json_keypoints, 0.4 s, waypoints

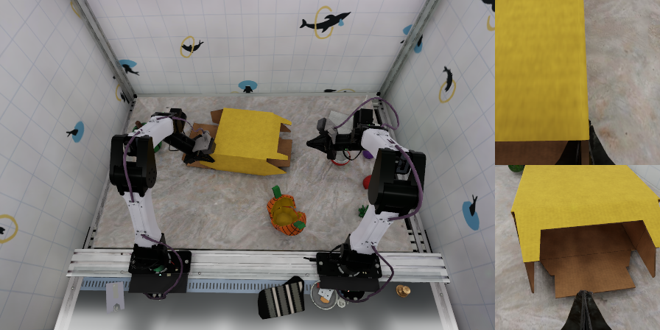R 386 -199 143, 25 88 -41, 96 -28 -1, 0. L 358 160 80, -11 -70 -71, -99 15 1, 2. Camera -165 -14 946, 50 4 -87, 2 -100 -3
{"right": {"points": [356.1, -304.4, 192.9, 376.4, -196.5, 143.3, 395.6, -202.1, 143.1]}, "left": {"points": [371.5, 243.2, 164.6, 347.1, 161.2, 79.8, 369.3, 157.8, 79.6]}}

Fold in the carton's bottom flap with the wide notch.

{"right": {"points": [359.3, -245.8, 203.6, 382.6, -138.5, 154.2, 401.7, -144.5, 154.0]}, "left": {"points": [371.5, 243.2, 164.6, 348.3, 161.0, 79.8, 368.1, 158.0, 79.6]}}
